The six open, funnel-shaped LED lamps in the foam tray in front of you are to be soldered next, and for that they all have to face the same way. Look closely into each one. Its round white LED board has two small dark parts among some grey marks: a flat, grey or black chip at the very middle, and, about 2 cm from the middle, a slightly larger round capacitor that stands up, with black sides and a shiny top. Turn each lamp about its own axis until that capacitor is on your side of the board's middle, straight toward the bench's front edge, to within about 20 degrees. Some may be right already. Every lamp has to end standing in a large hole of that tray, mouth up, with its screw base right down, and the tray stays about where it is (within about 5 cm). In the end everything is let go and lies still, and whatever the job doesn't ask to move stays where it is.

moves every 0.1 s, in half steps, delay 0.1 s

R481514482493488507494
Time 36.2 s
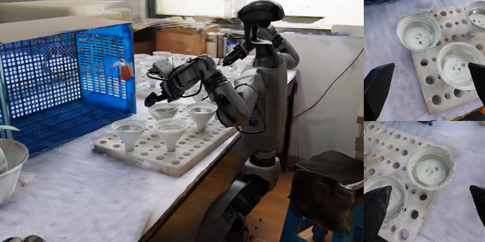C521 R542587642420560505511506599082e608577624 L482587520450560563575494566082e535581478

R465526464486474512494
R441546434485450516488
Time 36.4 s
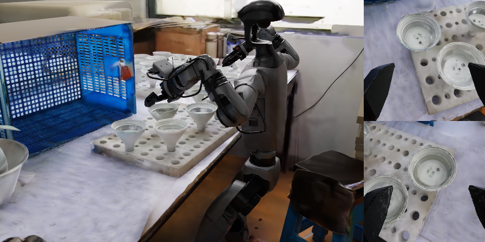C521 R542587642420559504510507599080e608577624 L482587520450560563575494566082e535581478

R428556413491432516489
R432560403513416509493
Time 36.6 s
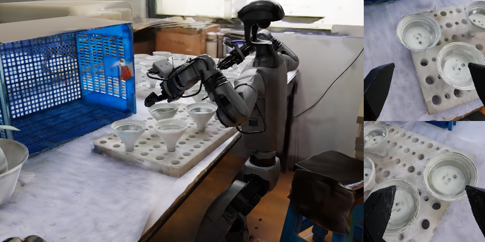C521 R537590637417555490497514599073e608579624 L482587520450560563575494566082e535581478

R443558400534408505500
R467554412552408494500
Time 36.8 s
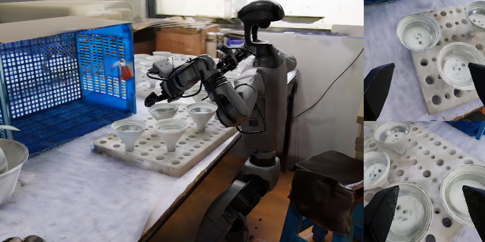C521 R529596627421551467467510594067e604580626 L482587520450560563575494566082e535581478

R485548425559410490500
R505546447560418480500
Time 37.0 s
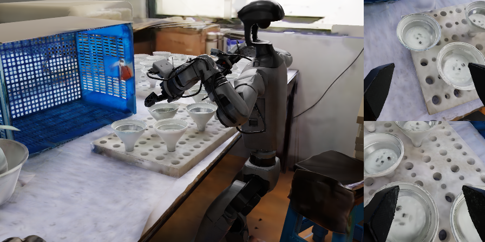C521 R526600619432558455442495581066e600576628 L482587520450560563575494566082e535581478

R517544464560424471500
R533548485561434461500
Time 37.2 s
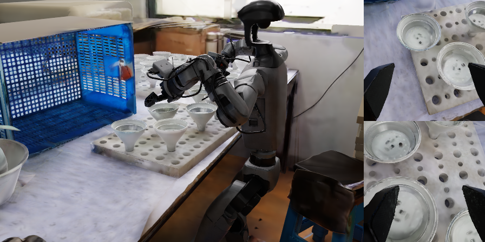C521 R526602614447569452423484562066e595572630 L482587520450560563575494566082e535581478

R544550497565438454500
R551546512572444452500
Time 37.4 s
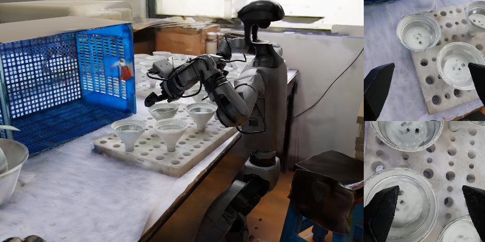C521 R528604612464582456410482540066e590570632 L482587520450560563575494566082e535581478

R552536524576444456500
R545528528568452465500
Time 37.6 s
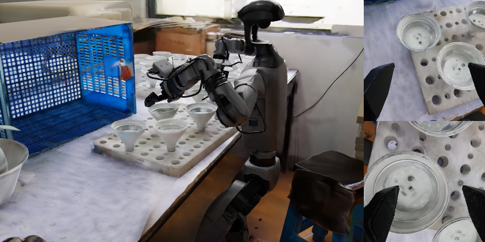C521 R532608612482594470403488519066e584570632 L482587520450560563575494566082e535581478

R533524526557460474500
R520516516533476485500
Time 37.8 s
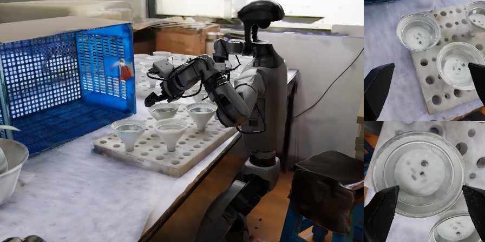C521 R536610614495599487400495503066e581569633 L482587520450560563575494566082e535581478

R512510508515490492500
R504504504
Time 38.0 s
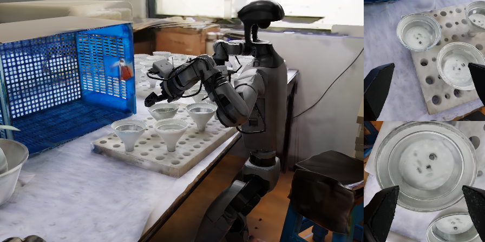C521 R538611615500600496400500495066e580568633 L482587520450560563575494566082e535581478

R497498503
R496496504
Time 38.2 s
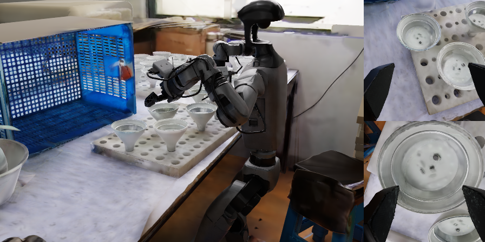C521 R538612615501600497400501495066e580568633 L482587520450560563575494566082e535581478

R496496504
R497496503
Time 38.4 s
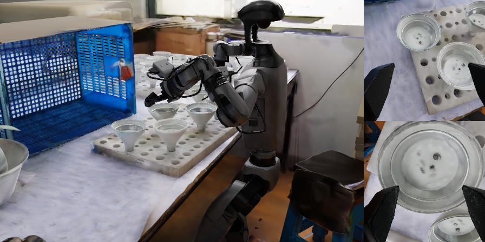C521 R538612616501600497400501495066e580568633 L482587520450560563575494566082e535581478

R499496501
hold
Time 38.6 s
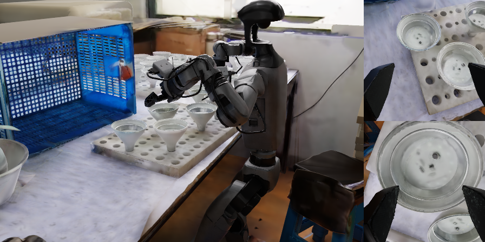C521 R538612616501600498400501495066e580567633 L482587520450560563575494566082e535581478

hold
hold
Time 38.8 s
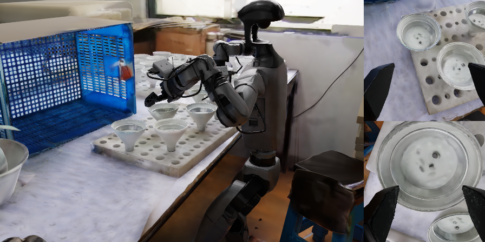C521 R538611616500600498400500495066e580567633 L482587520450560563575494566082e535581478

hold
R496532502500500500504
R493566502
R497574500500500500514
